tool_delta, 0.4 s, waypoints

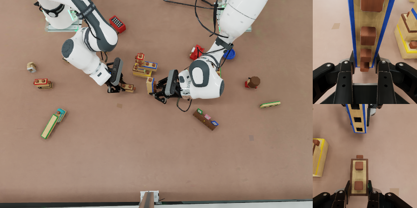R -153 977 421, 48 87 -6, -15 1 -99, 32. L -4 982 401, -83 53 18, 21 0 98, 32. Camera 1050, 1 95 32, 100 -2 0

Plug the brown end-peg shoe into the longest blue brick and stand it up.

R512514537497500504468 L485480516503506498468
